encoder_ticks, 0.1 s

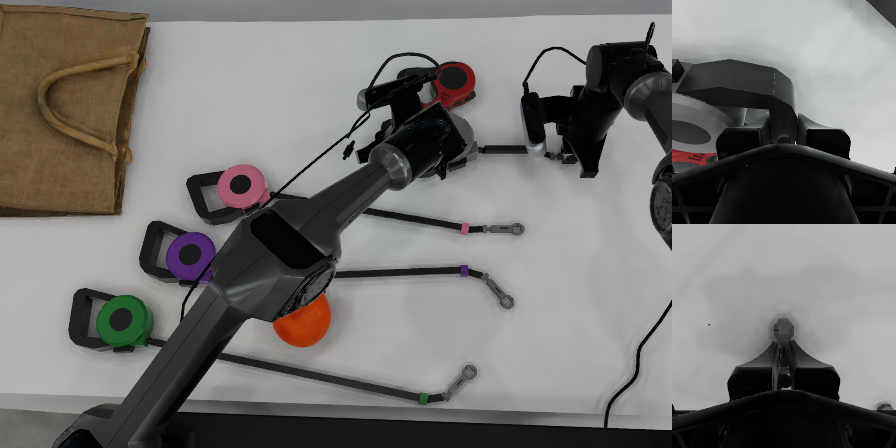R joints -1 147 -113 1 61 -86, 487 -259 14, 0 0 -100, -100 -1 0, 8. L joints -42 160 -135 32 63 -73, 489 13 32, 45 22 -87, -36 93 6, 22. Camera 10 15 864, 38 9 -92, 5 -100 -7
2041,3726,768,2055,2740,1069,8,1571,3863,513,2411,2764,1214,22

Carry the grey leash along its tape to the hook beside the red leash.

2037,3719,774,2055,2737,1067,0,1566,3871,510,2411,2738,1207,0
